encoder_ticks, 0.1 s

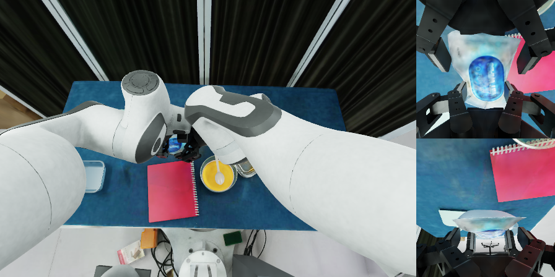R joints 10 12 20 -132 70 143 13, 447 109 165, -4 69 -72, -100 -4 2, 85. L joints 0 -2 -12 -146 -1 143 29, 442 149 156, 0 0 -100, -100 -6 0, 51. Camera 192 13 832, 38 0 -92, 8 -100 3
2165,2186,2279,543,2847,3680,2201,85,2045,2024,1906,391,2038,3680,2381,51

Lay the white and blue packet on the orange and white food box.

2169,2201,2286,545,2886,3707,2174,85,2045,2024,1906,391,2038,3680,2381,36
